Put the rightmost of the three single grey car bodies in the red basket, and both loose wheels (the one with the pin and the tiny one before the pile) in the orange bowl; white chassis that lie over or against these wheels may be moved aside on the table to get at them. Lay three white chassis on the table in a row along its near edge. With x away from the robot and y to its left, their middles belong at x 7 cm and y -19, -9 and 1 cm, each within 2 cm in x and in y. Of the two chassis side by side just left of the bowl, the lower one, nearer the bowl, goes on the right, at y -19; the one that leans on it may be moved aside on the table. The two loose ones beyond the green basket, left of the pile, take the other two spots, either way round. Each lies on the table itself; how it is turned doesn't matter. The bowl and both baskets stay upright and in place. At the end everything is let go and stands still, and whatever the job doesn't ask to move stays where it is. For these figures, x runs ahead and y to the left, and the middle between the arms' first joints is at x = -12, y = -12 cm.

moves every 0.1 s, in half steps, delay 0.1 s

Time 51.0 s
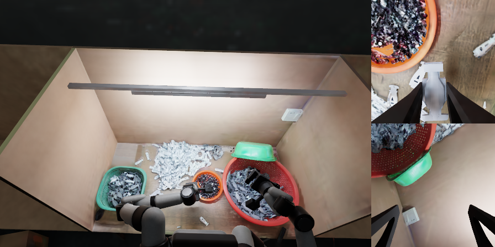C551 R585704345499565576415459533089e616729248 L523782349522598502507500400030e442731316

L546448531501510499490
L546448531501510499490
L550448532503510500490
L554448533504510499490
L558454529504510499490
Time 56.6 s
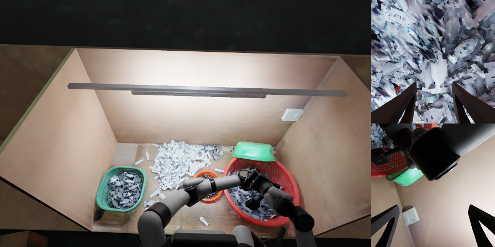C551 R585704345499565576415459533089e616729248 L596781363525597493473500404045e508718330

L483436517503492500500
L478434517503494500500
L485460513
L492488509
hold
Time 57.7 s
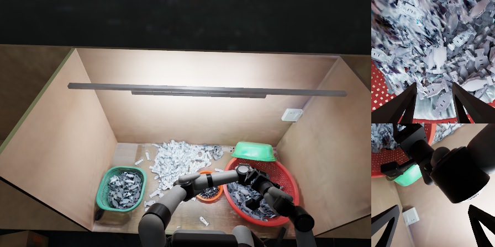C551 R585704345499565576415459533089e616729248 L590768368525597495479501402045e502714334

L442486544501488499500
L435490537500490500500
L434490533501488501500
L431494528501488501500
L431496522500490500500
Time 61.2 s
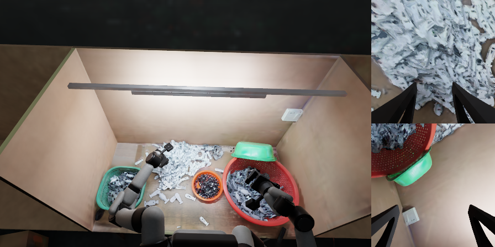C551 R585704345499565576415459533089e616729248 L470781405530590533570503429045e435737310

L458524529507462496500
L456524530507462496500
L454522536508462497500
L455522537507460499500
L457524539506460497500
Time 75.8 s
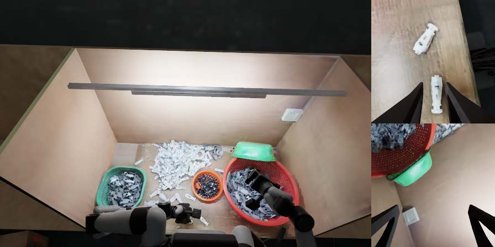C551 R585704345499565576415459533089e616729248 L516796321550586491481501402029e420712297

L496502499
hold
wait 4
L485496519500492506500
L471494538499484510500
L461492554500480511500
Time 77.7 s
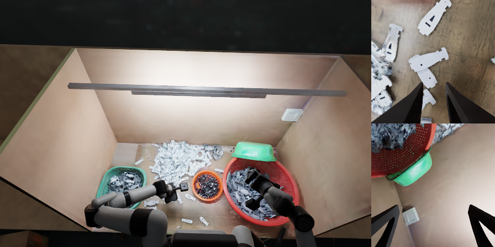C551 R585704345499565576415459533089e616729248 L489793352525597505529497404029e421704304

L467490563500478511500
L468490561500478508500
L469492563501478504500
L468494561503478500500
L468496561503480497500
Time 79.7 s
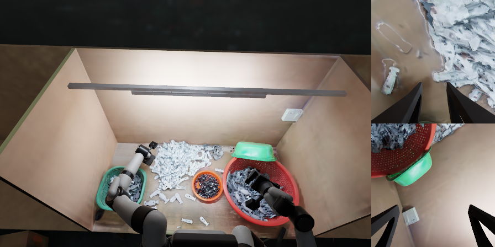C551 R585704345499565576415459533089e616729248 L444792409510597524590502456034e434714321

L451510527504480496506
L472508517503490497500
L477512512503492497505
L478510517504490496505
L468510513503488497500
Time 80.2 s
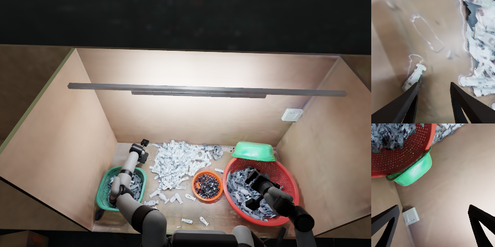C551 R585704345499565576415459533089e616729248 L433794414507596528595502469042e437715323

L483506509501494499500
L500510511503498497500
L503516511501498496500
L500516508
L501512507503498497500
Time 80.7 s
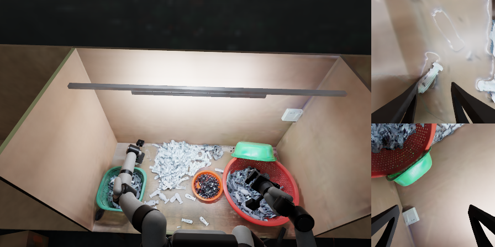C551 R585704345499565576415459533089e616729248 L427798413506596528597502474043e440716325

L506506511
L503508508
L501514504
L500512506500500497500
L503510506
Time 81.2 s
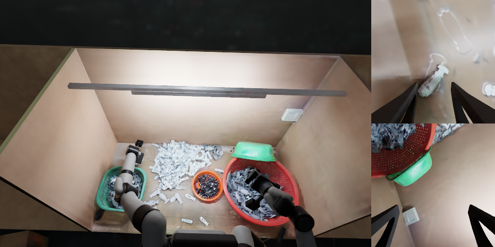C551 R585704345499565576415459533089e616729248 L426800414506596529597502476043e441717326

L510504507
L511496511
L510496510
L507496507
L507496507
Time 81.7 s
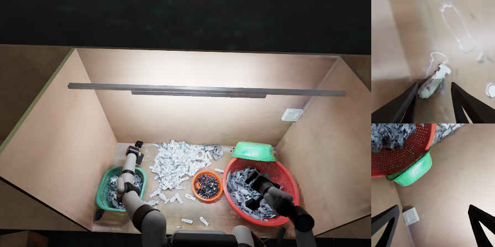C551 R585704345499565576415459533089e616729248 L426801414506596529597501476043e443717327

L507498507
L507496507
L504498504
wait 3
L500504500
L500508500
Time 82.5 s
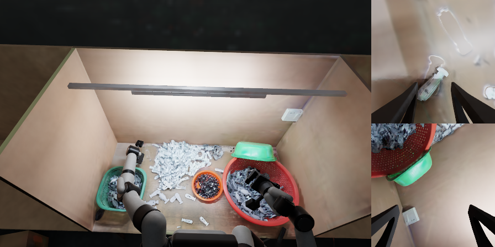C551 R585704345499565576415459533089e616729248 L427801415507595529597501475043e443717327

L500510500
L501512499500498500505
L501514499500498500505
L500514497
L499516496
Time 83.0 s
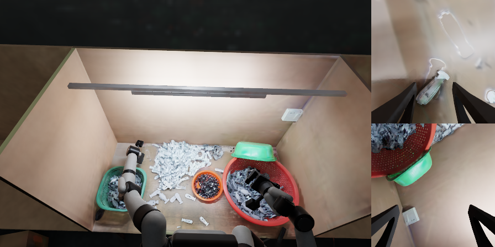C551 R585704345499565576415459533089e616729248 L427802416507595530597501476046e445718328

L499518496
L501518496
L504518496
L504518496
L503516494
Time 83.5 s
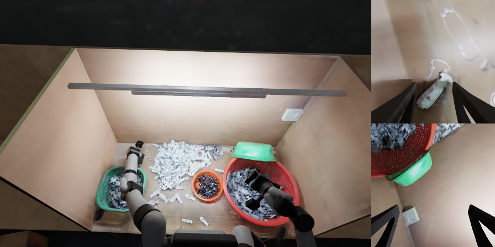C551 R585704345499565576415459533089e616729248 L426804417506595531597502476046e447718329

L503518494
L501518493
L504518493
L503518494
L503518494
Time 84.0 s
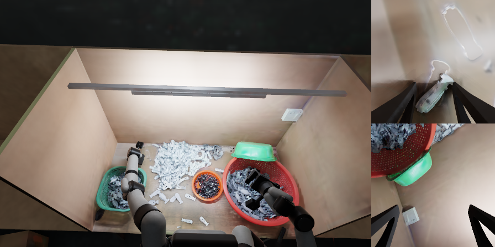C551 R585704345499565576415459533089e616729248 L426806417506595531597502476046e448719330

L503518494
L504520493
L504524490
L500500500500500500500
L500500500
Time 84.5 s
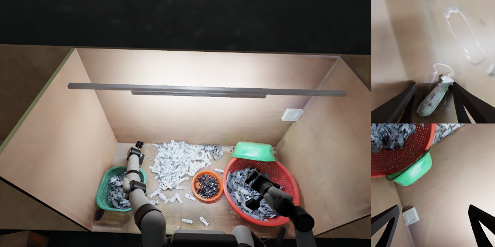C551 R585704345499565576415459533089e616729248 L426807418506595532597502476047e450719331

hold
L500504497
L503506497500500500460
L501506496500500500460
L497502497500500500468
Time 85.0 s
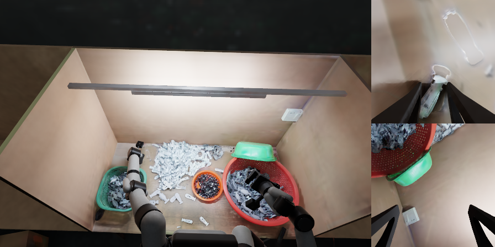C551 R585704345499565576415459533089e616729248 L427806418507594532597501476019e450719331

L494504497499498501482
L496504496499498501482
L501504496499500499482
L504490499
L501476499
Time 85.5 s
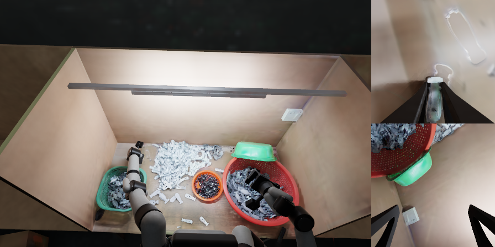C551 R585704345499565576415459533089e616729248 L427806418507595532597501476019e448719330

L503456497
L496438496
L486446506
L482470507
L489490503
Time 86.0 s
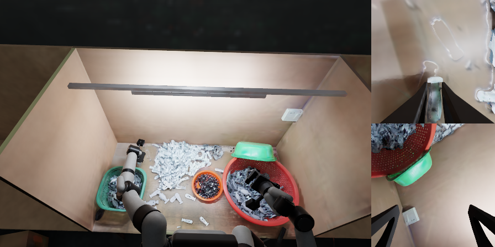C551 R585704345499565576415459533089e616729248 L429798417508594532597500475019e443715327

L492496500
L492498500
L493496501
L494498500e496506496
Le496506496
hold
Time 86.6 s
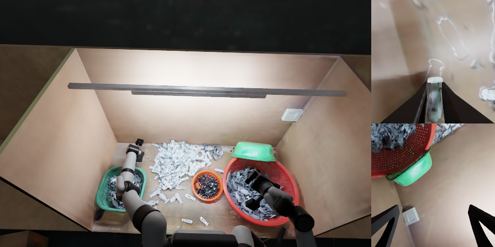C551 R585704345499565576415459533089e616729248 L428798417507595532597501476019e443715327

hold
hold
hold
hold
hold
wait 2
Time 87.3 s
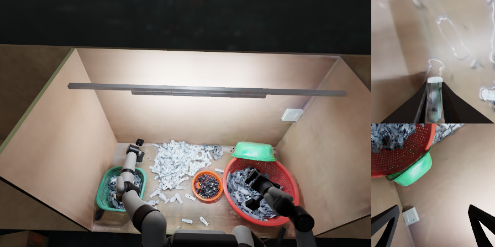C551 R585704345499565576415459533089e616729248 L428798417506595532597501476019e442715326

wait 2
L518494496500508500490
L537488491500516500490
L549484484500520500490
L546486478499520501490
L549486478499522501490
L552484478500524503490
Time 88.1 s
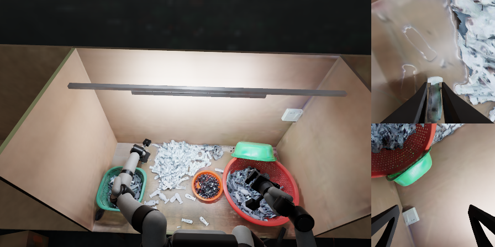C551 R585704345499565576415459533089e616729248 L442794414513595530591501458019e436715322

L555484473500526503490
L552484470500526500490
L545486463500526500490
L542488457500528500490
L539490452500528500490
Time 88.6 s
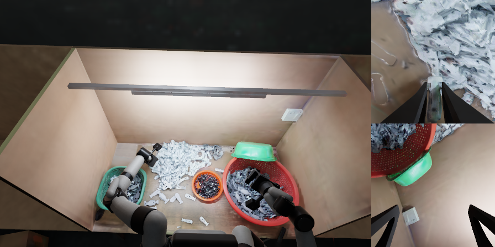C551 R585704345499565576415459533089e616729248 L456792405519595525578501437019e431711317

L535492447501528501490
L525498443501526499490
L519502440501526499490
L514504438501524501490
L516506435499526501490
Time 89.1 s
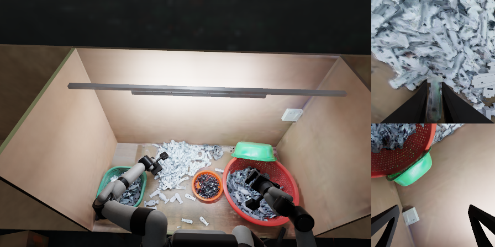C551 R585704345499565576415459533089e616729248 L465792389525595520560501420019e425706310

L519504438500526500490
L516506438501524501490
L518504439501524501490
L518504439501526501490
L519502440500526500490
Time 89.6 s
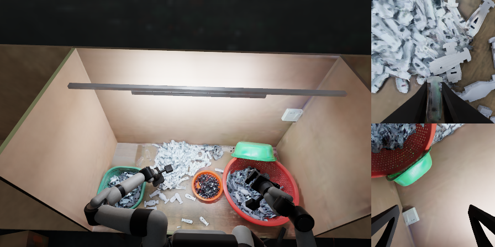C551 R585704345499565576415459533089e616729248 L471795372528595513540501408019e420701303

L519500440500526500490
L521502439503526500490
L521502439501526499490
L521504439500524500490
L519502440501524501490
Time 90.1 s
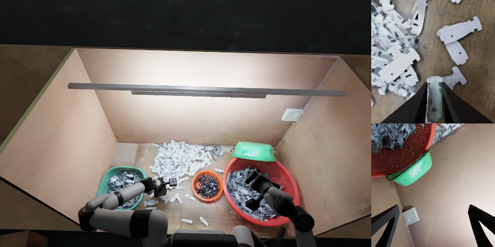C551 R585704345499565576415459533089e616729248 L477796356530595506517500402019e418697298

L523502439501526499490
L521502439500526500490
L521504439500526500490
L525502438500526500490
L523502439500526500490
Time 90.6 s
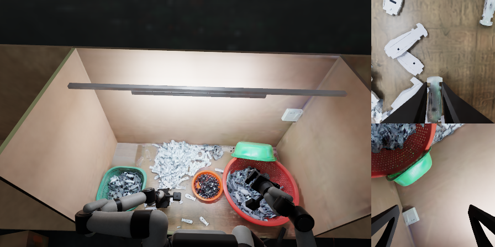C551 R585704345499565576415459533089e616729248 L484798339531595498494500400019e418695294

L523502439501526499490
L521506442501524499490
L521508442500522500490
L518514453500522500490
L517518460499522499490
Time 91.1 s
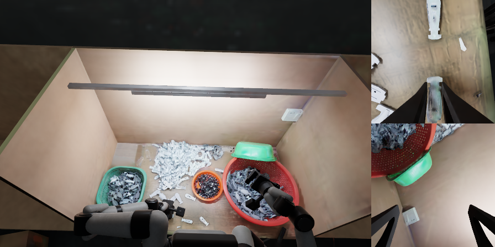C551 R585704345499565576415459533089e616729248 L489800324529595492473500404018e418695293

L512524476499512499490
L510532484e509514520
L506526491e509510517
L504510499
L503500511504500499514
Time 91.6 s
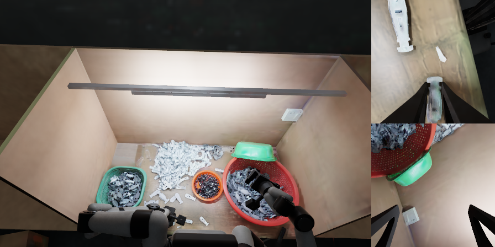C551 R585704345499565576415459533089e616729248 L490806319528595488468498405018e419698295

L504498507503500497514
L503498506501500499512
L503498506
L503498506
L501500504
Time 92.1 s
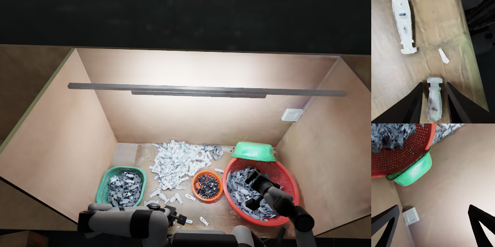C551 R585704345499565576415459533089e616729248 L491806319529595489467499406030e419698295

hold
L500488500
L501474501
L500458497
L494450494
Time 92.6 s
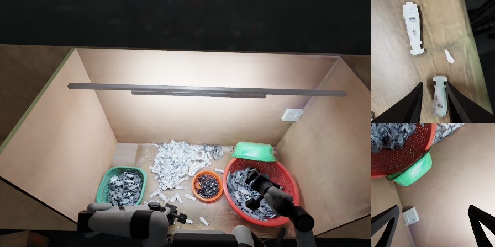C551 R585704345499565576415459533089e616729248 L492801321530595491467501406030e419695294

L506444494499500501530
L517440494499500501530
L534440494499500501540e511464508
L542446494499498501532e517472522
L534466503501502501519
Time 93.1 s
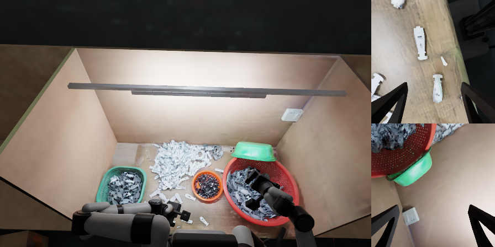C551 R585704345499565576415459533089e616729248 L497788319529595489469499405083e419687292

L516486504501502499505
hold
L497502497
L497502497
L497502497
